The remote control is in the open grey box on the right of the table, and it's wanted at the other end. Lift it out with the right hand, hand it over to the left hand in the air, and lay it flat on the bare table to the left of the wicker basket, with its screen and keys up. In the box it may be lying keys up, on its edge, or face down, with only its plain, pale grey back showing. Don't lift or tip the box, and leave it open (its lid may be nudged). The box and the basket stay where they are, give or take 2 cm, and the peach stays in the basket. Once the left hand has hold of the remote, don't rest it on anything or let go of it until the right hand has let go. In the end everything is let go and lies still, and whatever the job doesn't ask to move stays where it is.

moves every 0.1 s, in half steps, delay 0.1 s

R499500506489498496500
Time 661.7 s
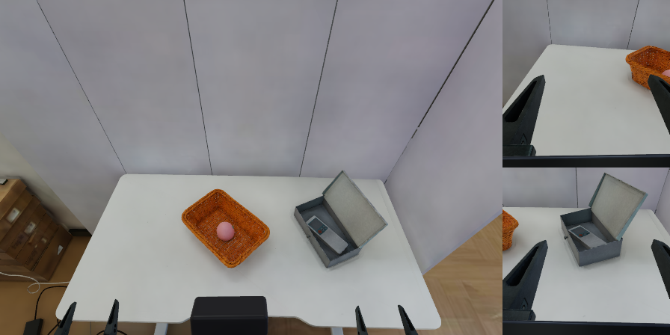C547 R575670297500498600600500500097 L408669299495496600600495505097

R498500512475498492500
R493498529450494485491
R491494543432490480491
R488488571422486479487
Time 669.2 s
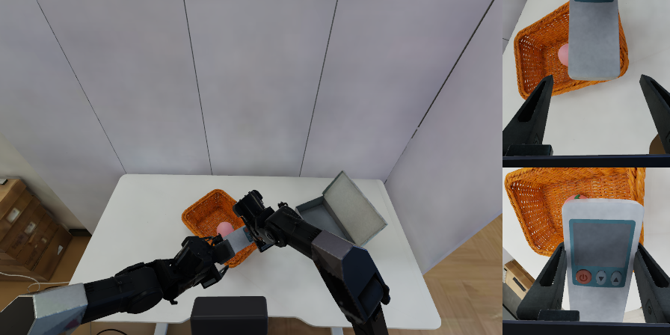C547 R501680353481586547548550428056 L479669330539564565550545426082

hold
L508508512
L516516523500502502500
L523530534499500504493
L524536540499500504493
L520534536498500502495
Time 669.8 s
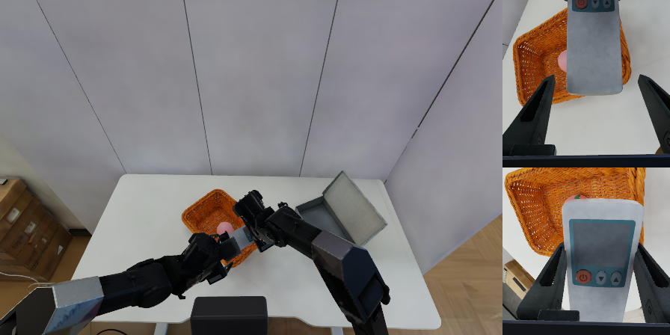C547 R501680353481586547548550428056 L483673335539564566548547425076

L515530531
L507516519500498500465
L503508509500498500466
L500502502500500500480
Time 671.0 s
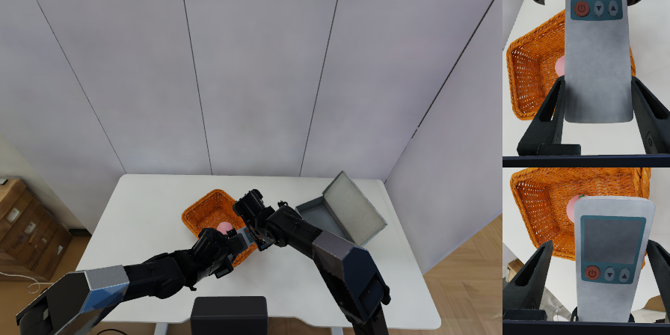C547 R501679354480586548547551428087 L485677339539565565547546425057

R502504498
hold
R504486490 L485502508499494496490
R507470483 L467508515497488493490
R513440470 L431518527496476489490
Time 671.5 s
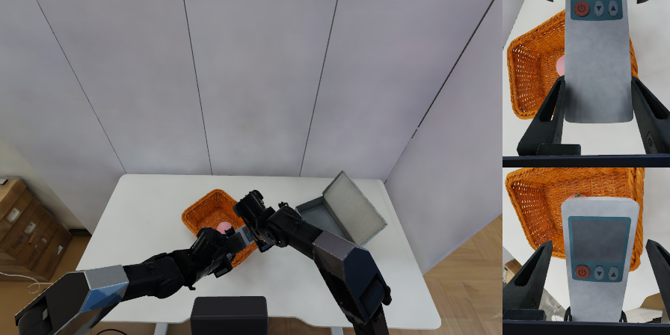C547 R502678352482587546548549427087 L483678341538565566551545427057

R513418460 L407524535495468483490
R510424463 L385530543495462481490
R506442475 L379532546493460481490
R504472489 L375534546493458481490
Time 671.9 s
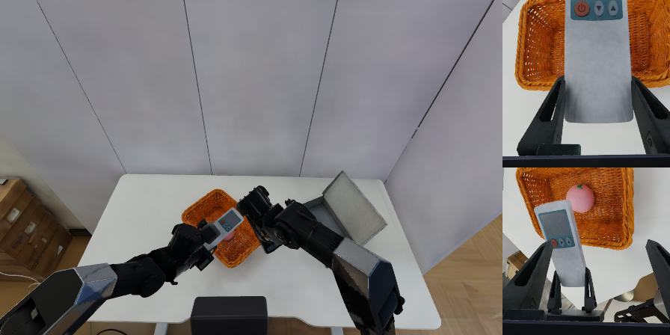C547 R505664345480586547548551428087 L463683349530563572573533440057

R501492496 L375532546493456481490
L377534546493456481490
L379536546493458481490
L381544545493460481490
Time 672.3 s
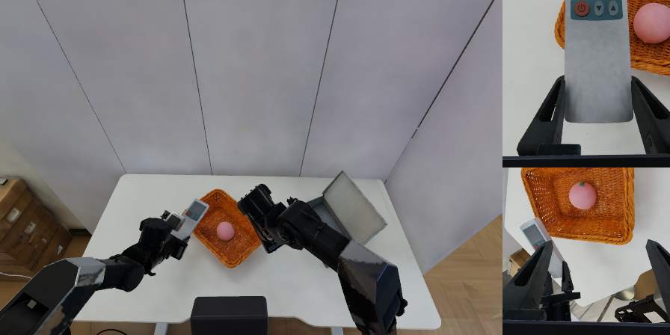C547 R505663344480586547548551428087 L439688358518562577591519464057

L383552543493460481490
L396568539493462483490
L407578537492466485490
L432598529492476488490
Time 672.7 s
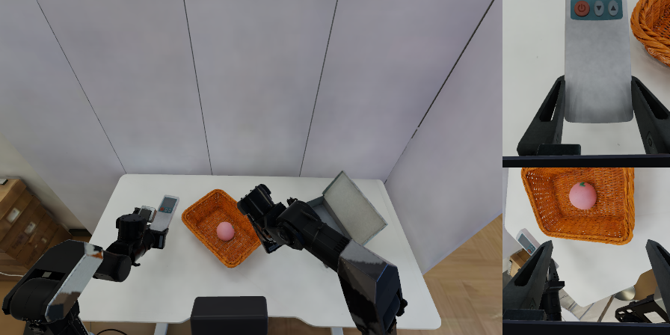C547 R505663344480586547548551428087 L419699367506562578599506488057

L451610524493482493490
L471610513493490495490
L480600509493492495490
L491570503496496497490
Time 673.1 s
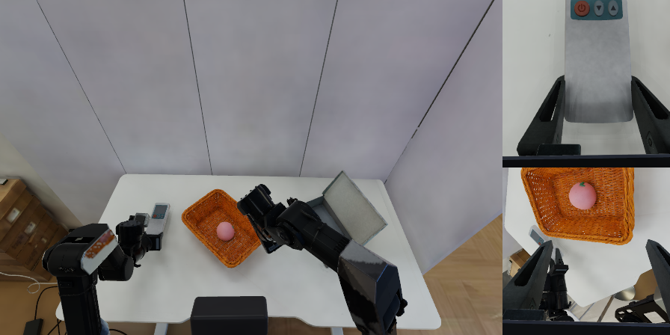C547 R505663344480586547548551428087 L412719371501565576600501497057

L498548500
L500526498
L501518496
L501516492494500499525
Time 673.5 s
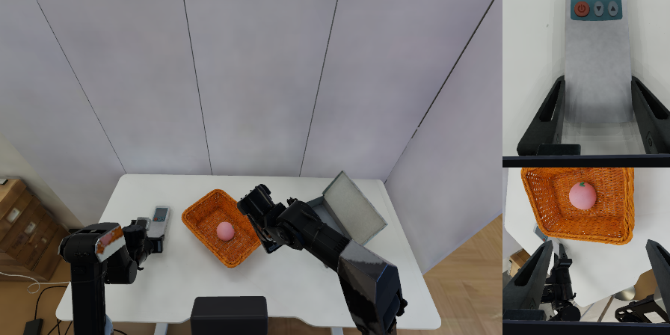C547 R505663344480586547548551428087 L411722373501562578600501498057

L502516490494500499525
L501514492494500499517
L501510494
L501506496
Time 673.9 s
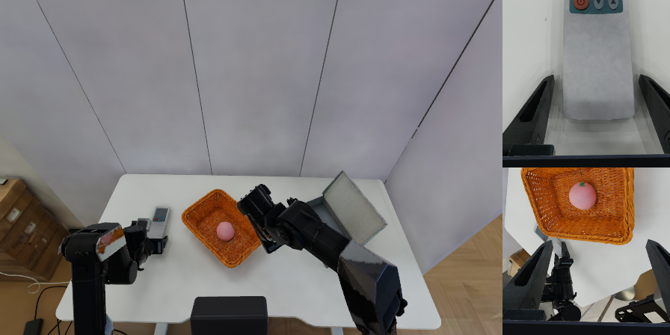C547 R505663344480586547548551428087 L412724372501564577600500498080

L500504498
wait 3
L500502498
hold
hold
L500482490
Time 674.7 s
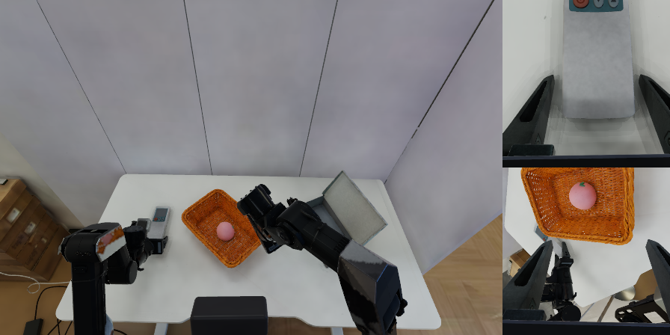C547 R505663344480586547548551428087 L412724372501564577600500498080

L499462482
L499422469
L499388467506500501500
L498392475510500500500
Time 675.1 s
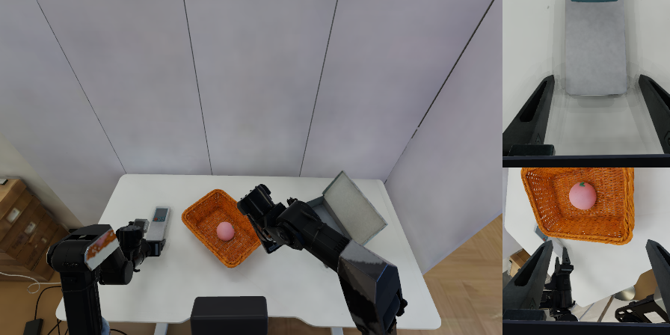C547 R505663344480586547548551428087 L412714365501568574600500498080

L499416482510500500500
L499456492
L500478502
L499490504
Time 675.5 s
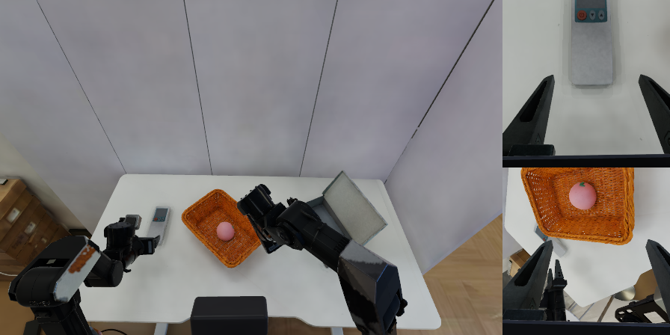C547 R505663344480586547548551428087 L411705362502566575600500498080

L499490504
L499490506
L499490506
L499492504
L499494504
L500496502
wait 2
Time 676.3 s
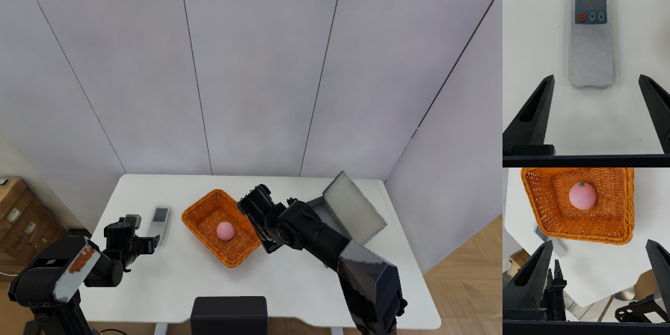C547 R505663344480586547548551428087 L411704363502565576600500498080

hold
hold
hold
hold
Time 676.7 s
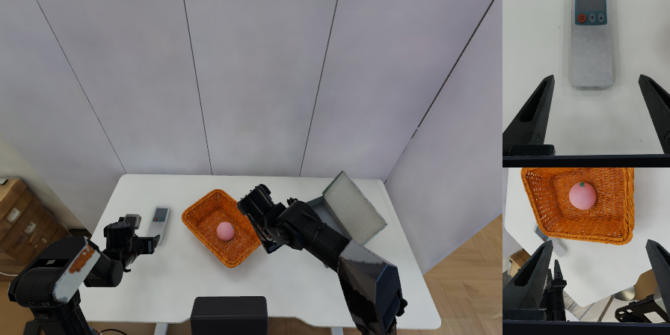C547 R505663344480586547548551428087 L411704363502565576600500498080

hold
hold
hold
hold
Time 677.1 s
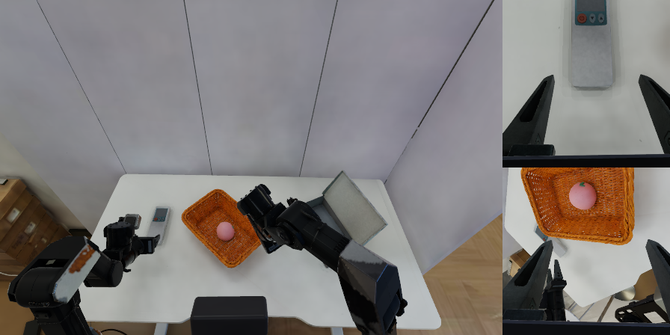C547 R505663344480586547548551428087 L411704363502565576600500498080

hold
hold
hold
hold
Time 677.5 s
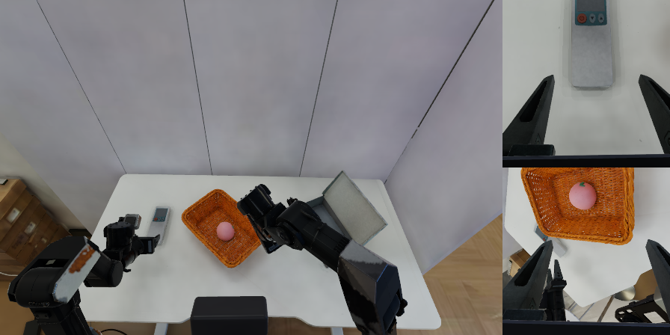C547 R505663344480586547548551428087 L411704363502565576600500498080

done
